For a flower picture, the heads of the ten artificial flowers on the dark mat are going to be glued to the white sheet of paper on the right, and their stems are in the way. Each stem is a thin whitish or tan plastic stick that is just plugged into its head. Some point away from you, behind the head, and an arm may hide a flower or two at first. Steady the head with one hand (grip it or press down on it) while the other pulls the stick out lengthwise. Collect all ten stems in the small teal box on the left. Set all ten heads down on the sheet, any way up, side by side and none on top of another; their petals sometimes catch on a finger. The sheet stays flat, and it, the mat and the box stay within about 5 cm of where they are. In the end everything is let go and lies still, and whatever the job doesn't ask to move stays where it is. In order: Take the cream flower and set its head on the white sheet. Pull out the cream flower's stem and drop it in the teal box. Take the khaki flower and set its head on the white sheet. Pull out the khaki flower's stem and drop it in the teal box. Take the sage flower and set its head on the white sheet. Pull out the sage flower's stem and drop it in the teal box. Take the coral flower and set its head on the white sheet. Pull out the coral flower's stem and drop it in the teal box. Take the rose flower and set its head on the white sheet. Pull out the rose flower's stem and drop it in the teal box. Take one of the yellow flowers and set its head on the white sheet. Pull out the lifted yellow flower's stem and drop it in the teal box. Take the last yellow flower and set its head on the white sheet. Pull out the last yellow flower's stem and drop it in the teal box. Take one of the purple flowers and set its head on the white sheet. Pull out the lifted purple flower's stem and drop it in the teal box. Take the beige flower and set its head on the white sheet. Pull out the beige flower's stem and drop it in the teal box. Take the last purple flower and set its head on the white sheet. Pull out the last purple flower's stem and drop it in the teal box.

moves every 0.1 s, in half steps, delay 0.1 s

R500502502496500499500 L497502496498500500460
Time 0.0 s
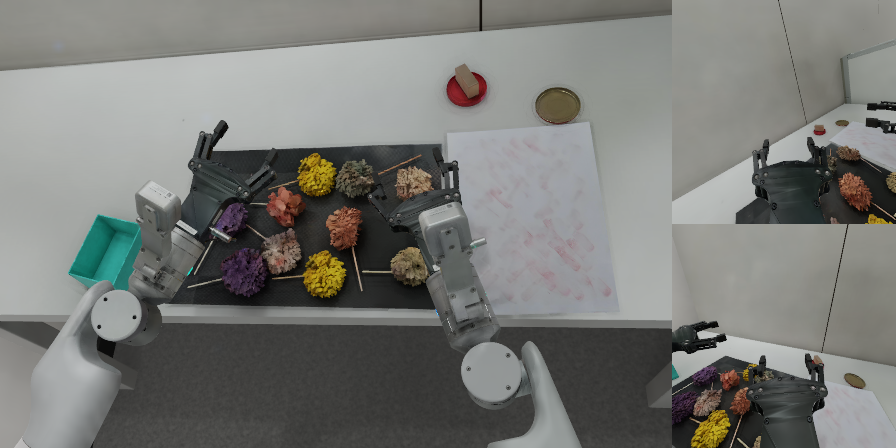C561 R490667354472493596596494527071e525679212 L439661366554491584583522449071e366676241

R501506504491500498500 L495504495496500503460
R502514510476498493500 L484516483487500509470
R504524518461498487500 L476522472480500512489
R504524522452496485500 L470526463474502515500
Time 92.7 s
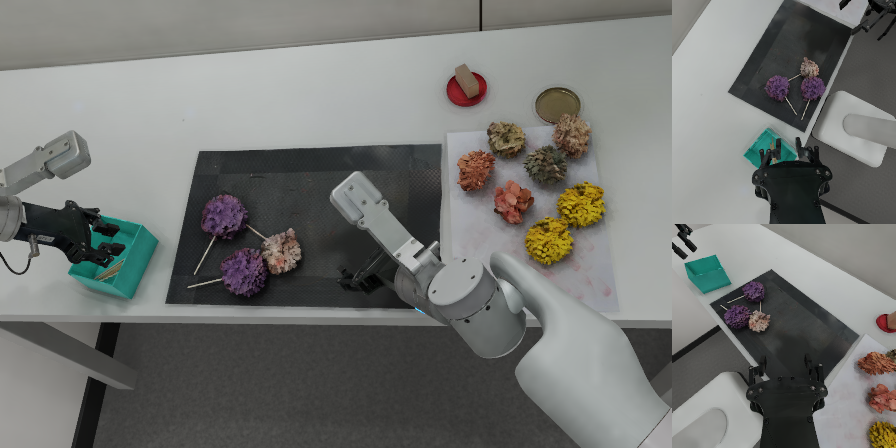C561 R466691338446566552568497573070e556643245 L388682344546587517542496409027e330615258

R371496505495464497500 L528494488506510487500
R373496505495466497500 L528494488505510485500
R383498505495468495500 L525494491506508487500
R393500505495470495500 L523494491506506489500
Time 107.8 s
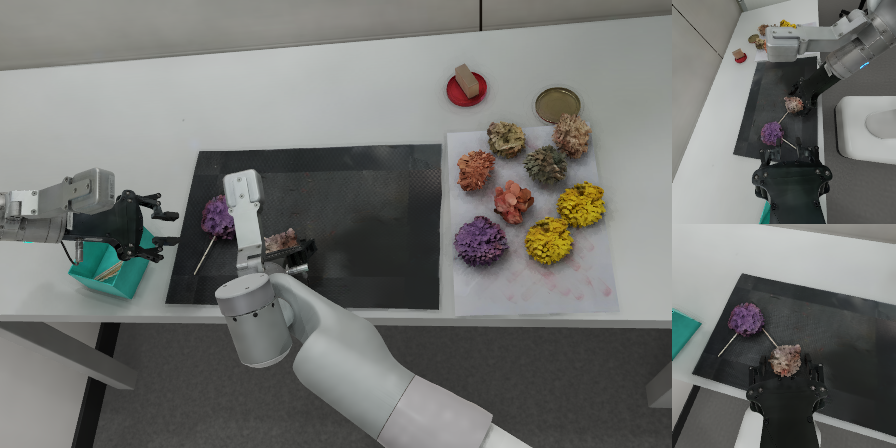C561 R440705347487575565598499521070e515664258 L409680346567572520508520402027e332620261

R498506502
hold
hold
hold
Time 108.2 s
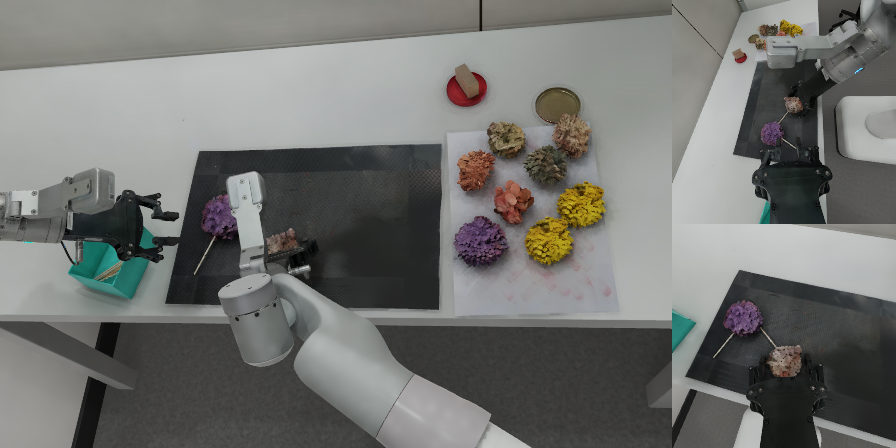C561 R440707347487575565598499521070e514664259 L409680346567572520508520402027e332620261

R500500500500498500460 L500500498
R500500500500498500460 L500498498
R502500500500500500460 L504498499502502498500
R502500500500500500460 L506500499
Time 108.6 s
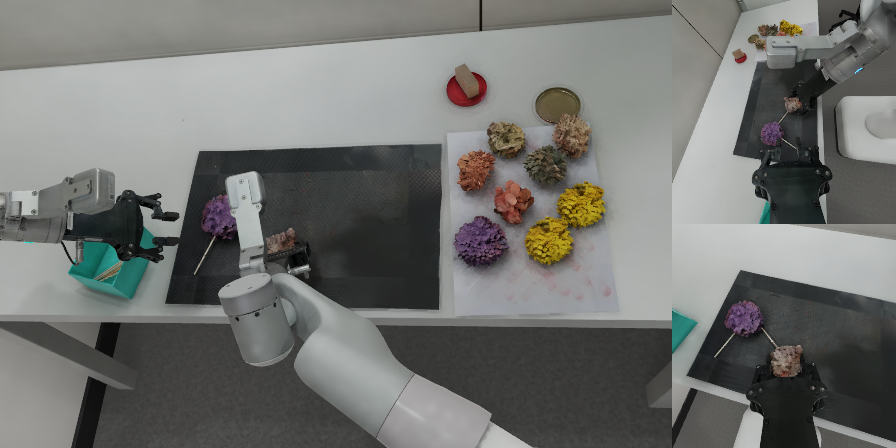C561 R440706347486575565598500521048e514664259 L409680346567571520508520402027e333620261

R502494500500500500460 L520500498505508493500
R502488500500500500460 L536496499510514488500
R500460502 L544496497511516486500
R500438502 L548498497513518485500
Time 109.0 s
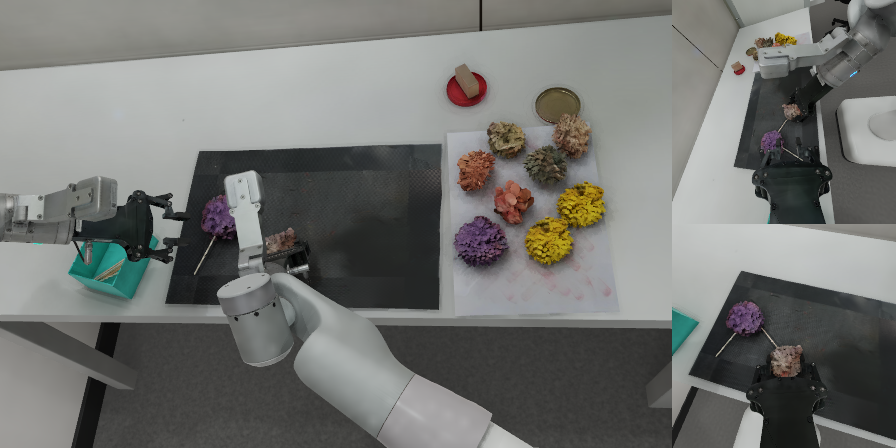C561 R440704347487575564598499521048e515664259 L416680345574565518501525403027e334622262

R506430501503496504490 L550498496513518485500
R512436498501492504490 L548498497513518485500
R547446491501478504490 L548498497513518483500
R570450482501466506490 L548498497513518483500
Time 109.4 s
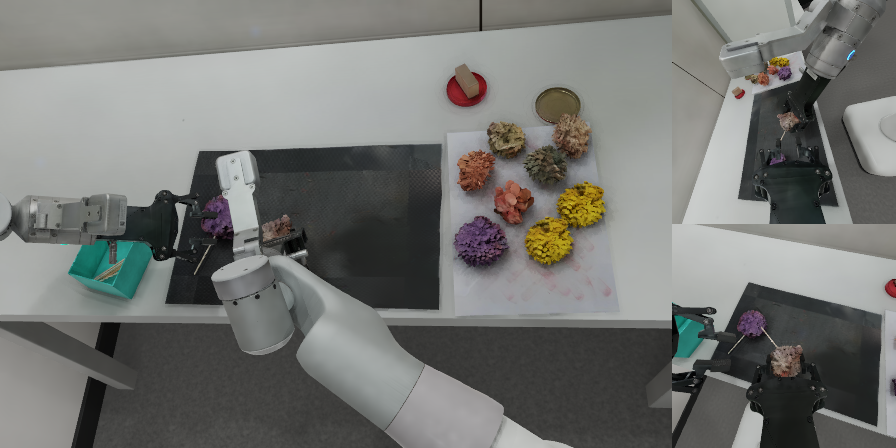C561 R442692346481575563596501527048e520661259 L425679344582555513492534406027e337625265

R596454479503462505490 L548498497513518485500
R595450477504460507490 L548498497513518485500
R590456482503466504490e622412466 L546498497511516486500
R578460484503470504490e598410470 L542500498509514486500
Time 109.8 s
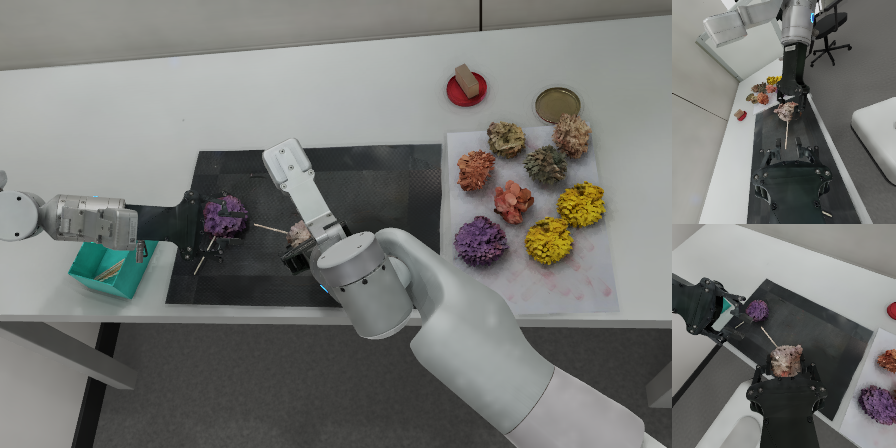C561 R460682340457572554582507556048e545650253 L436678342590543505483546413027e342629270

R551474492502482502490 L526500499506510491500
R532488498500492500490 L514500499503506495500
R508496498 L504498501
R507498503
